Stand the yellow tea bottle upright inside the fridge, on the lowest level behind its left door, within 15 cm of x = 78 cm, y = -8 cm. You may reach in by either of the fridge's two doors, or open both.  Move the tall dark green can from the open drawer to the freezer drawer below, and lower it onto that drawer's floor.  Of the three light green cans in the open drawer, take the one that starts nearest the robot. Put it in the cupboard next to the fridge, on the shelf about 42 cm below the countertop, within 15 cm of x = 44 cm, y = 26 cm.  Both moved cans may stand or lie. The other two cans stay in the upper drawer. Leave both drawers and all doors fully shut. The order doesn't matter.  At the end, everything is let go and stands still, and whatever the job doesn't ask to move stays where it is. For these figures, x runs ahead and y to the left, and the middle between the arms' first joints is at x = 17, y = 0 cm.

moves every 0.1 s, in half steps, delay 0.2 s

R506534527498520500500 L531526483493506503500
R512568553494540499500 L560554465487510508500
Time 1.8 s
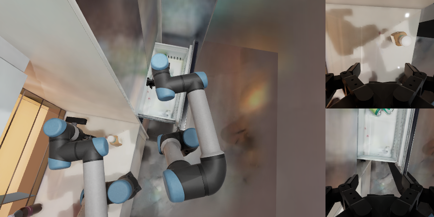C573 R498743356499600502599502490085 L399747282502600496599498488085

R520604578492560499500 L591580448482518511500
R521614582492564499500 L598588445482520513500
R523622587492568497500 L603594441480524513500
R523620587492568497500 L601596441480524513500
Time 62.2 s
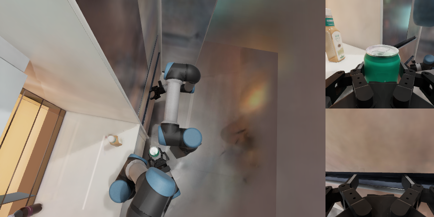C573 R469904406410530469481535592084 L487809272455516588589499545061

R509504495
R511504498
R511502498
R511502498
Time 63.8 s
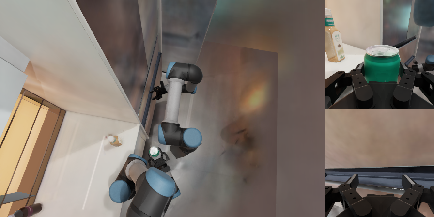C573 R473904405410530469481535592084 L487809272455516588589499545061

R504502499
R502504498
R502504498
R502504498
R502504498
R502504498
R501502496505500483500
R499500496512500465500
R500500500500500500500
R500500500500500500500
R501498508498500514500
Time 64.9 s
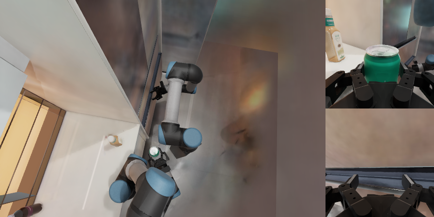C573 R473904405411535469482535592084 L487809272455516588589499545061

hold
hold
hold
hold
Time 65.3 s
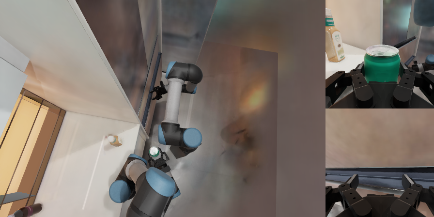C573 R473904405410532469481535592084 L487809272455516588589499545061

R500498500
R500496500
R500494500
R500494502500502500500
R500494502
R500494502501502494500
R498494500504500488500
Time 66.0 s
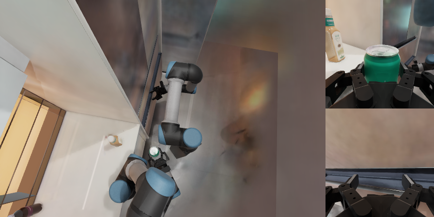C573 R473903405410532469481535592084 L487809272455516588589499545061

R498496500505500483500
R498498500504500488500
R498498502504500486500
R496500501506500485500
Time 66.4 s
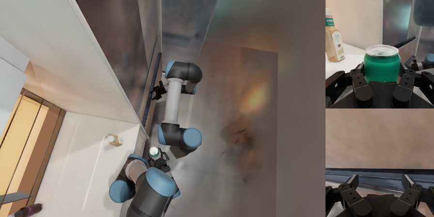C573 R473903405413539470484534593084 L487809272455516588589499545061

R494500499507500479500
R496500499504500485500
R496500499504500485500
R498502500507500483500
